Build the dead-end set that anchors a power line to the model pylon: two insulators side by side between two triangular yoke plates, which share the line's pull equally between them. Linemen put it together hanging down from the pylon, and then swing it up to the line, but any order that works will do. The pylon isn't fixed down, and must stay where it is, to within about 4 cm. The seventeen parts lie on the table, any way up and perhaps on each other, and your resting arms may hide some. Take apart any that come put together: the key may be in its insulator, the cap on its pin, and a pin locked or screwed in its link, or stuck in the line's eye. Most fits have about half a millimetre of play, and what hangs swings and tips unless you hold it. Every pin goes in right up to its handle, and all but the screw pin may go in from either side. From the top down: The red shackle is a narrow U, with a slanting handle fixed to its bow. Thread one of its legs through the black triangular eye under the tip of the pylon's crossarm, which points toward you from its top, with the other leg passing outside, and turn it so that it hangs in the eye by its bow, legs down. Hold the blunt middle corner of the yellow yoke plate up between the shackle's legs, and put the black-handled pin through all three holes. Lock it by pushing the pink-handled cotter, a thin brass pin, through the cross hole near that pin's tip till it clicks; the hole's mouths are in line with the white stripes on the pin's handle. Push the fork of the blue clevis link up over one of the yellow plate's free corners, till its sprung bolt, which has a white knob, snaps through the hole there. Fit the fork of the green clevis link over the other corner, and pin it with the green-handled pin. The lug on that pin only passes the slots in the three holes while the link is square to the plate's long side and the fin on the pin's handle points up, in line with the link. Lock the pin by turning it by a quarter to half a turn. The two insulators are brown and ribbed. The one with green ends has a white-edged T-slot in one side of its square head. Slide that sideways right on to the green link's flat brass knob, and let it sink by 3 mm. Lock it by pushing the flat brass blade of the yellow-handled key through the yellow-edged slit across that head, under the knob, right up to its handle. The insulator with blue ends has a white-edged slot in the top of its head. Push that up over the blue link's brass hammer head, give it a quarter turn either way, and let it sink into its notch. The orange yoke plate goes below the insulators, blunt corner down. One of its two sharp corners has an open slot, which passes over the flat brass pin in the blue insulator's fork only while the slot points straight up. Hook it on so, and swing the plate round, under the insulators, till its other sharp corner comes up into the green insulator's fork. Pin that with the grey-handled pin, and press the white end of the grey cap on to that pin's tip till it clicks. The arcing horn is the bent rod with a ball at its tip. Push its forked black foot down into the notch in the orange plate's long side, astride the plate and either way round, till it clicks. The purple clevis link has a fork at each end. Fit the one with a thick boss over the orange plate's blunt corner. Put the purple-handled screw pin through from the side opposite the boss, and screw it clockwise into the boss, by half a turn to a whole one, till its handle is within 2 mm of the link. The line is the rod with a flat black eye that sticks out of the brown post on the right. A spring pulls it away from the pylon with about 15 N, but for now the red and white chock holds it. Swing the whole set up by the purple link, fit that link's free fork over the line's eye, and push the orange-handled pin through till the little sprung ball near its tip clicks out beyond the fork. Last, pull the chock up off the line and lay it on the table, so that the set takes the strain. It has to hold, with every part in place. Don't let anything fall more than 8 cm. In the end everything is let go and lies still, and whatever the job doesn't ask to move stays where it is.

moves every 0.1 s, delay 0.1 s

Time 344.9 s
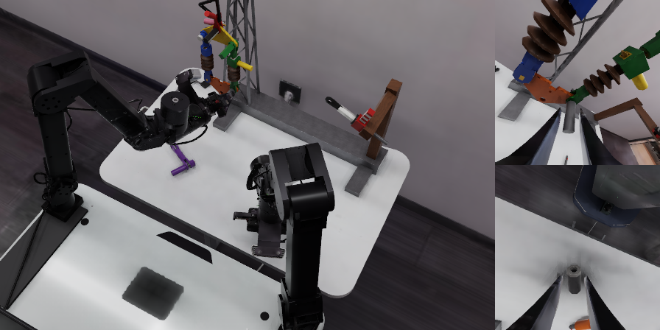C555 R511805415499600500401499510033 L491756483567518572559428464028

R500502501
hold
hold
R499501500500500499467 L501500500501501500471
R499501500500500499467 L501500500501501500471
